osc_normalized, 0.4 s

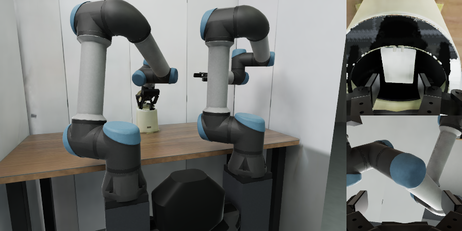R 340 -186 317, -8 100 3, -98 -7 -21, 85. L 595 40 135, 43 1 -90, -3 100 0, 45. Camera -734 327 330, 93 -32 -18, -33 -94 0

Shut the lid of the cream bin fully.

[0.000, 0.000, 0.000, 0.000, 0.000, 0.000, -1.00, -0.032, 0.000, 0.070, 0.000, 0.000, 0.000, -0.06]
